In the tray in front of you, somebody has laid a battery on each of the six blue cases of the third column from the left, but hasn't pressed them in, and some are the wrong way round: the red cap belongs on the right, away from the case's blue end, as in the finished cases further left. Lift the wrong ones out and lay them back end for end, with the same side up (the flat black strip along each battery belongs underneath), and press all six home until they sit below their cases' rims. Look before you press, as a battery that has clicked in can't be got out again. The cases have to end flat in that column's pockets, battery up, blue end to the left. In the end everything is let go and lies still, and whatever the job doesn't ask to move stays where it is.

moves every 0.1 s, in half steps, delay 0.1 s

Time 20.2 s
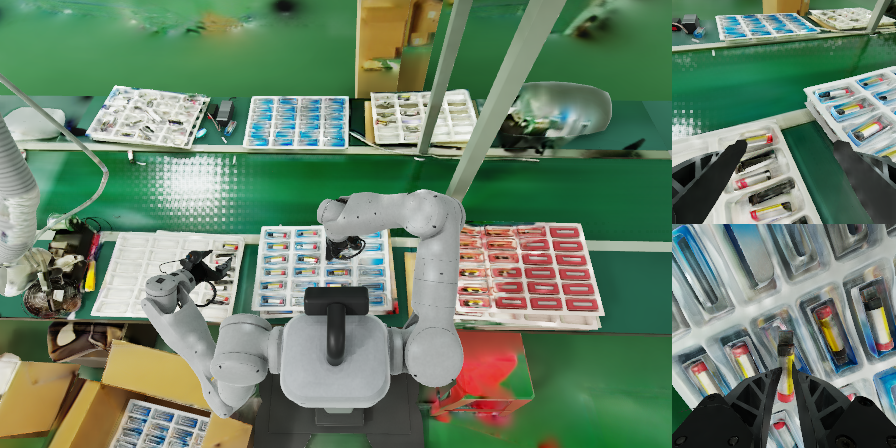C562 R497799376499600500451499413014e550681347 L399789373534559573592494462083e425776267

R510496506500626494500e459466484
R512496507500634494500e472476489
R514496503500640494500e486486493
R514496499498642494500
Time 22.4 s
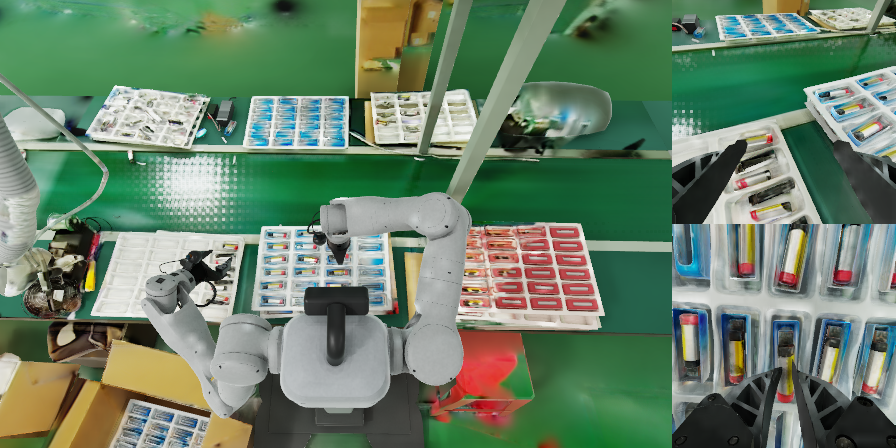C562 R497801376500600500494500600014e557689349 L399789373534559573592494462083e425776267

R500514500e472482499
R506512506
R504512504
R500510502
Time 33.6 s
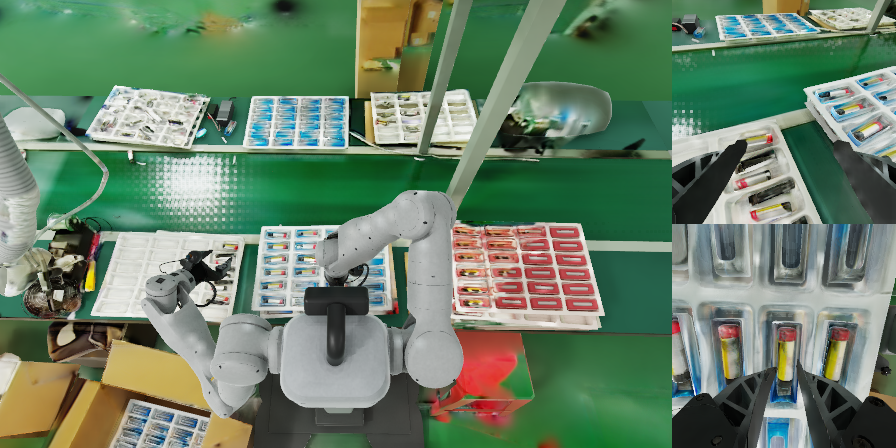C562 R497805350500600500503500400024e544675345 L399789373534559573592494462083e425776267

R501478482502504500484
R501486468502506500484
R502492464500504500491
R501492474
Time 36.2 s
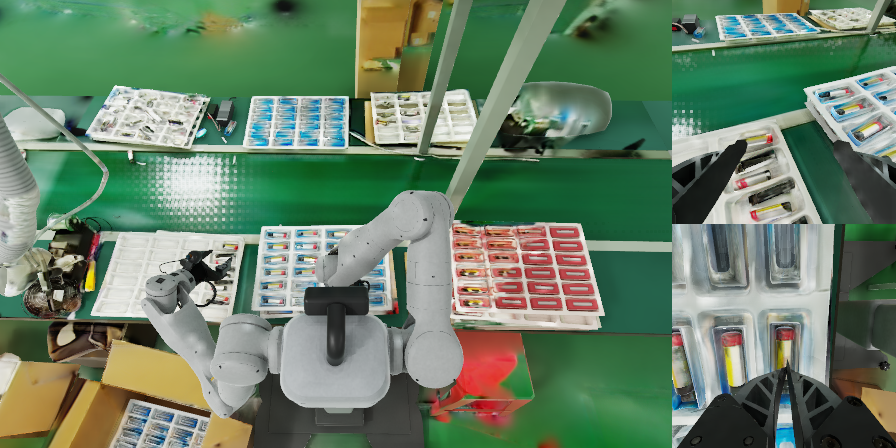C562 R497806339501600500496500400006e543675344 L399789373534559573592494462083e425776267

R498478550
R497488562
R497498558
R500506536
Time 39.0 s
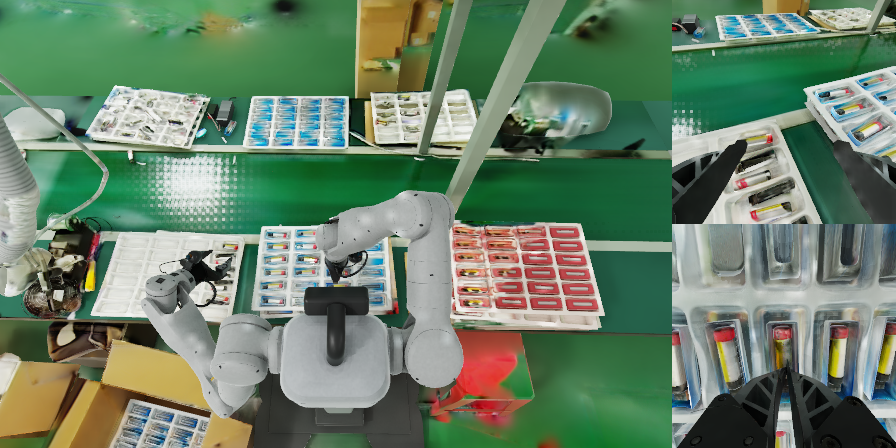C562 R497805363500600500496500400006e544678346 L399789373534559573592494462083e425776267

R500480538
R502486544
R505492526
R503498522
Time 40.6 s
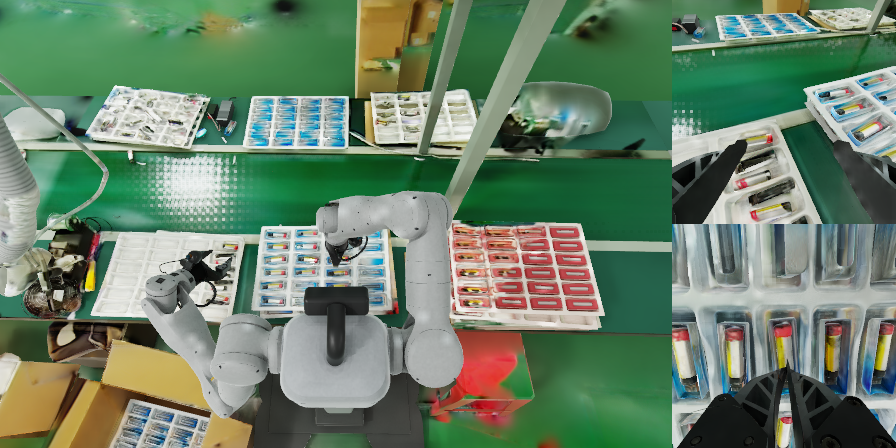C562 R497803375500600500496500400006e542679346 L399789373534559573592494462083e425776267

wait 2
R502510500
R504518498
R502518498
R502514500
R502508498
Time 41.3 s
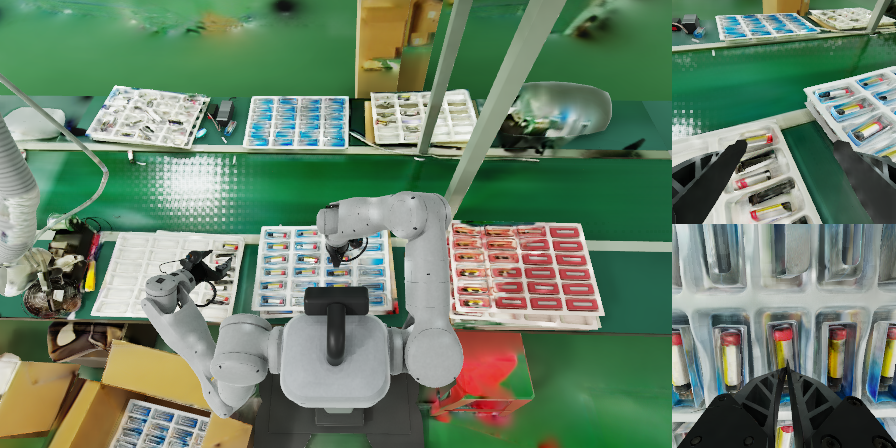C562 R497805375500600500496500400006e542680347 L399789373534559573592494462083e425776267

R500504498
R500492500
R502480500
R499474524
R498476552
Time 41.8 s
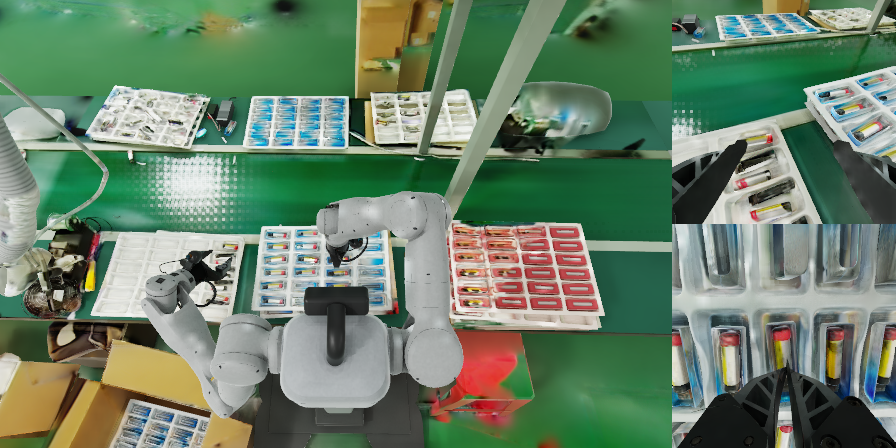C562 R498804375501600499496499400006e542680347 L399789373534559573592494462083e425776267

R497486566
R497498560
R498508536
R499512518
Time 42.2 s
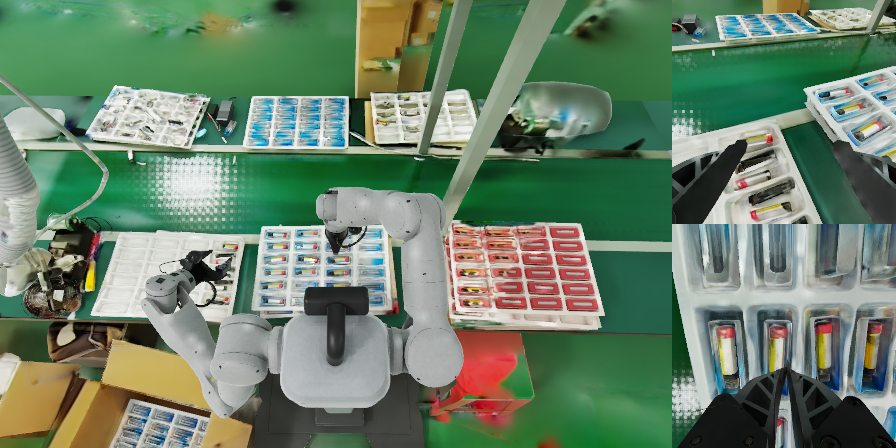C562 R497802386500600500496500400006e540682347 L399789373534559573592494462083e425776267

R500516504
R500516500
R502514500
R500512500
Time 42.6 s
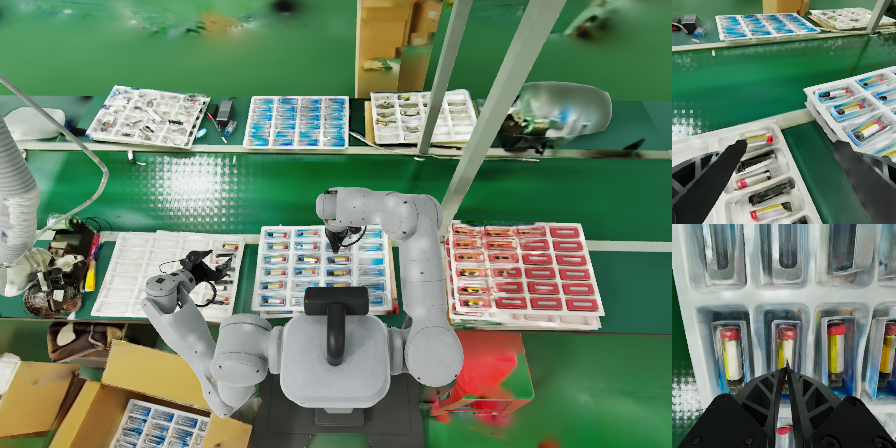C562 R497805388500600500496500400006e539684348 L399789373534559573592494462083e425776267

R500510500
R500504500
R502492500
R502480500
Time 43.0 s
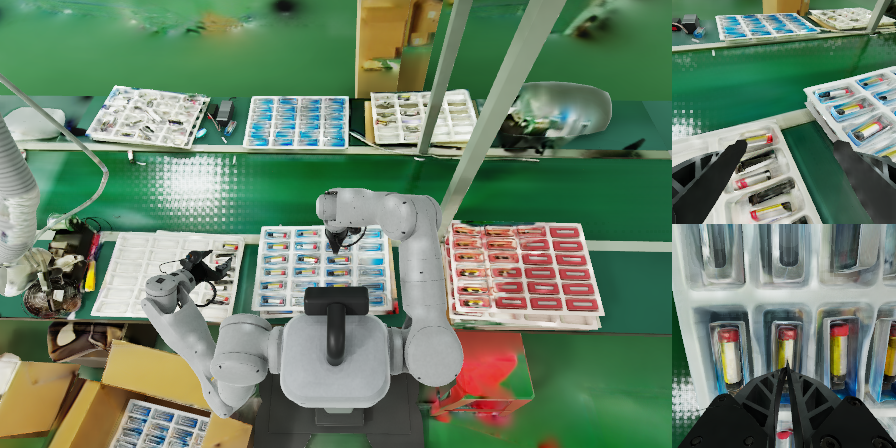C562 R497806388500600500496500400005e539685349 L399789373534559573592494462083e425776267

R501474524
R502476552
R501488564
R501500558
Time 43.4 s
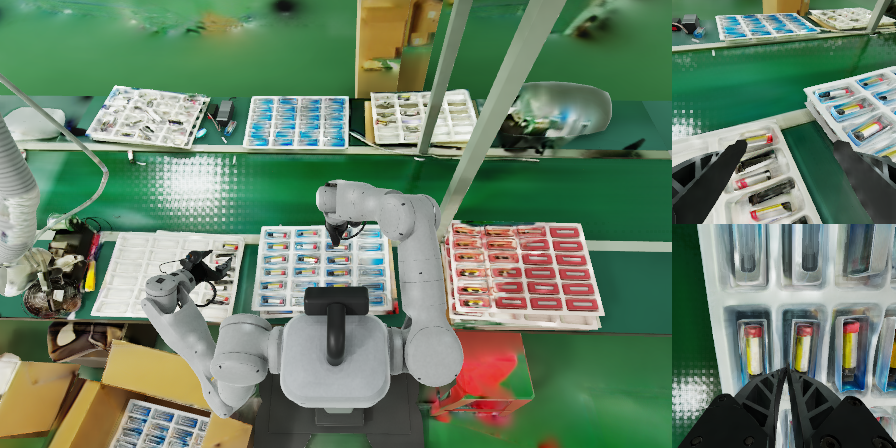C562 R497801394500600500496500400005e537685348 L399789373534559573592494462083e425776267

R500508536
R501514518
R500516502
R500516500
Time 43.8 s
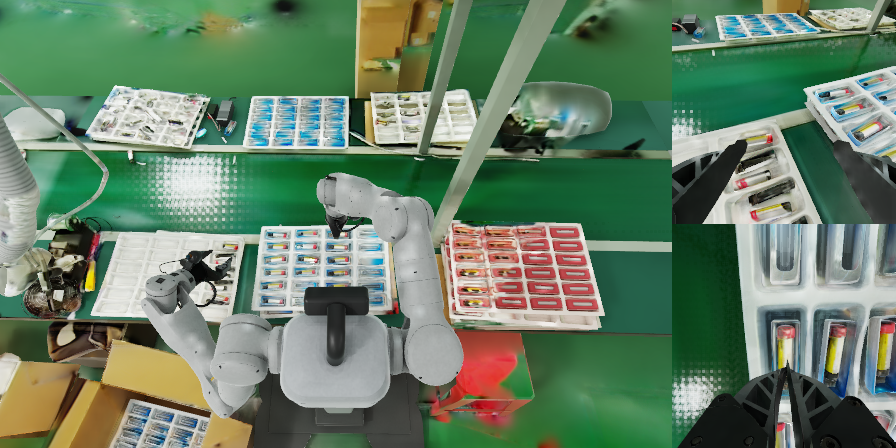C562 R497803400500600500496500400005e535690350 L399789373534559573592494462083e425776267

R500514500
R502514500
R502510500
R500504500
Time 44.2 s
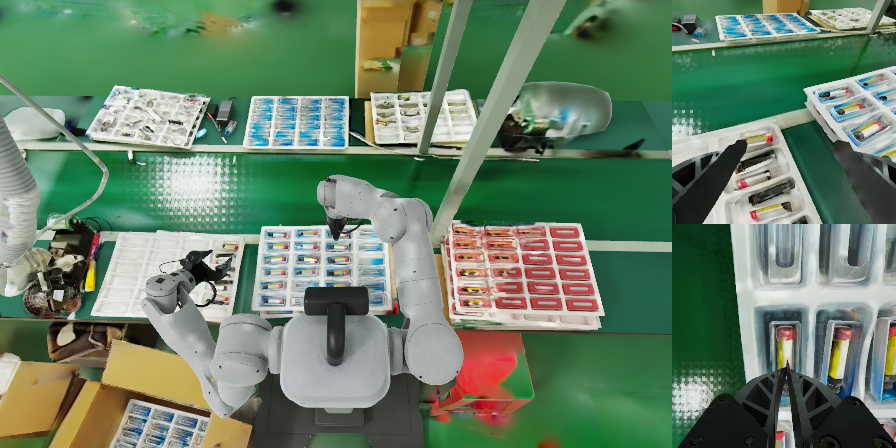C562 R497805400500600500496500400005e535691350 L399789373534559573592494462083e425776267

R500490500
R500476500e512486499
R501452488500500500540e520464491
R499436478500500502540
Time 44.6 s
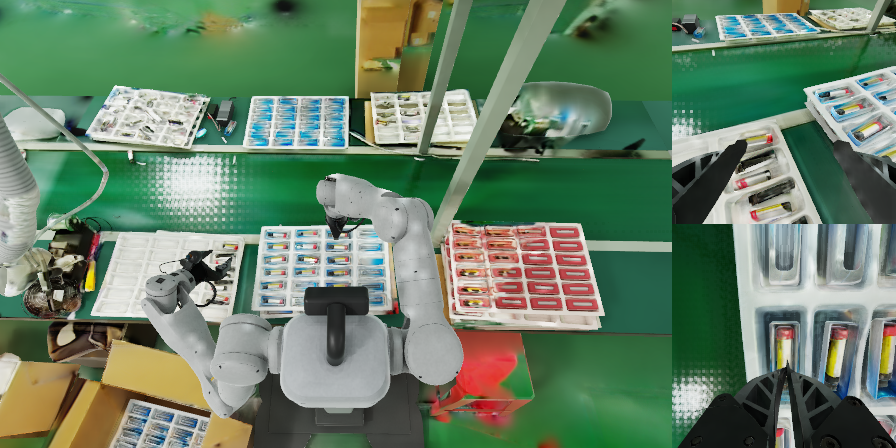C562 R497803399501600500496500400012e536689350 L399789373534559573592494462083e425776267

R498434462502500502540
R500440452502500500540
R500454452500500500532
R500466462500500500516
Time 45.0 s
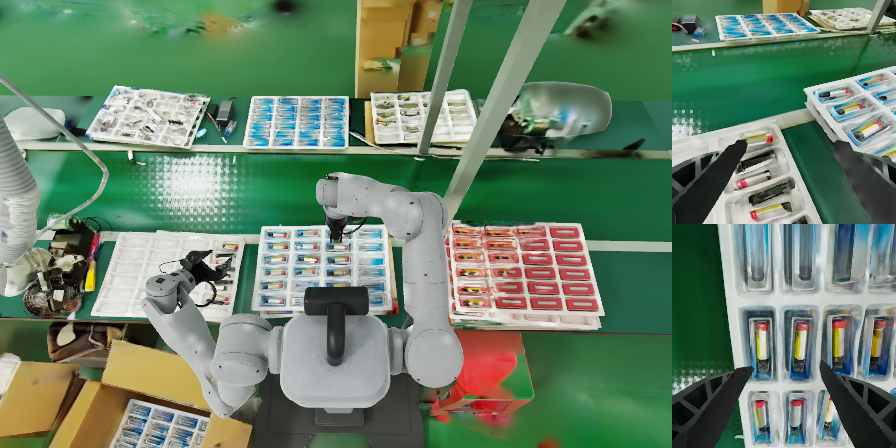C562 R497792391501600500496500400072e540679346 L399789373534559573592494462083e425776267

R499482478
R498492494
hold
hold
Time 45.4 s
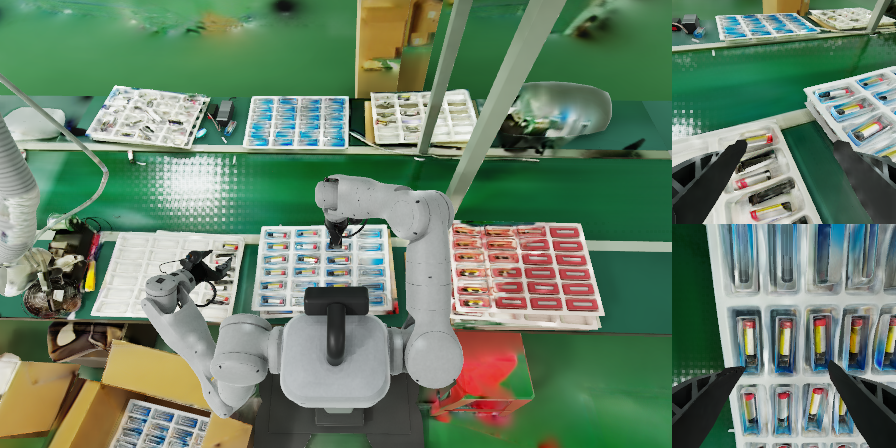C562 R497789388501600500496500400081e542675344 L399789373534559573592494462083e425776267

hold
hold
hold
hold
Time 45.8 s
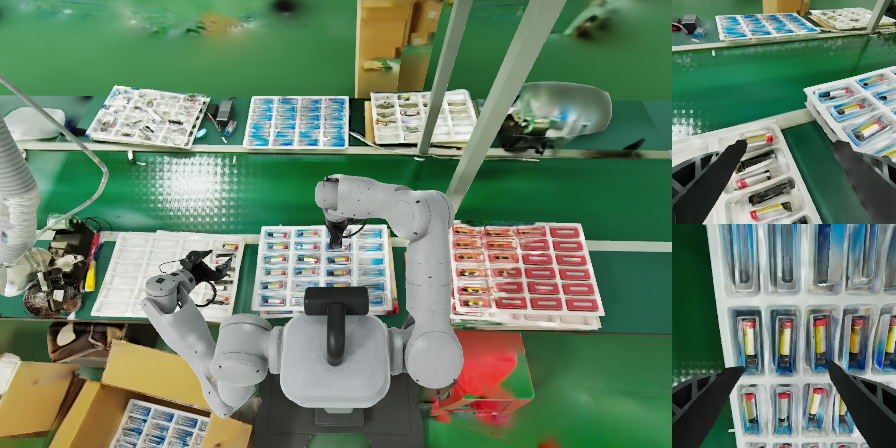C562 R497789388501600500496500400081e542675344 L399789373534559573592494462083e425776267

hold
hold
hold
hold
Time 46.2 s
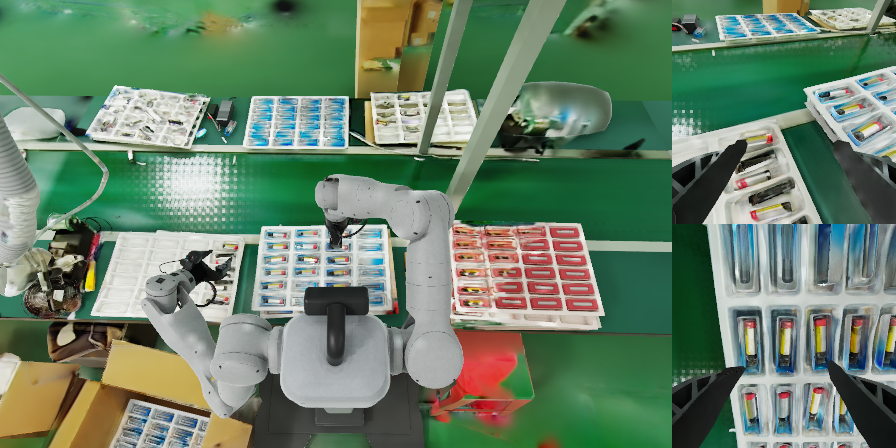C562 R497788388501600500496500400081e542675344 L399789373534559573592494462083e425776267

hold
hold
hold
hold
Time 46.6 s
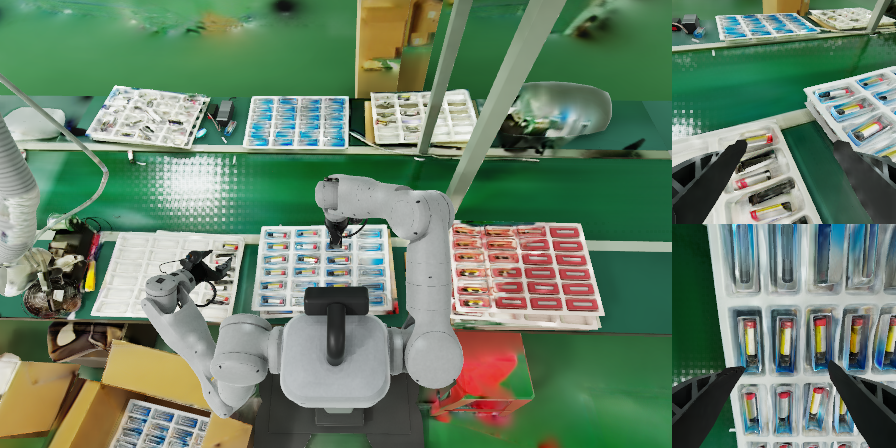C562 R497788388501600500496500400081e542675344 L399789373534559573592494462083e425776267

done
